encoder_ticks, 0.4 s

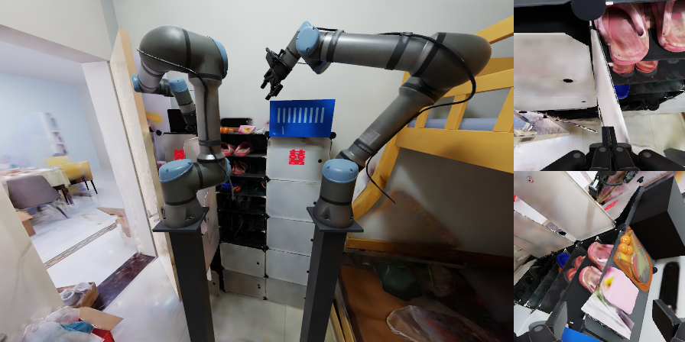R joints -30 -58 -107 -59 82 -64, 356 -33 526, 48 57 -67, 67 26 70, 88. L joints -50 -88 -99 -247 -69 -129, 416 349 288, 46 -12 -88, -26 -97 0, 0. Camera -562 6 387, 95 0 -30, 0 -100 0
1705,1388,830,1380,2982,1324,88,1478,1050,923,-758,1265,584,0

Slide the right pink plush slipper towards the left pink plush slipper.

1705,1388,830,1380,2982,1324,87,1411,1073,912,-727,1224,454,0
